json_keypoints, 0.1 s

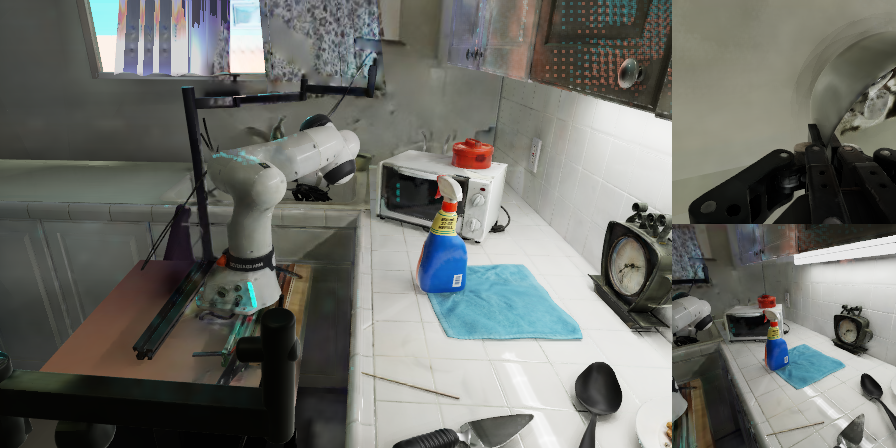R 40 792 77, -33 35 -88, -94 -9 32, 6. Camera 254 -977 741, -3 92 -39, 100 3 0
{"arm": {"points": [79.5, 749.8, 182.4, 52.6, 792.8, 72.9, 28.1, 790.6, 81.1]}}

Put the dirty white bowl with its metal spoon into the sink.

{"arm": {"points": [81.7, 756.0, 171.9, 50.2, 795.0, 62.4, 31.4, 793.0, 68.9]}}
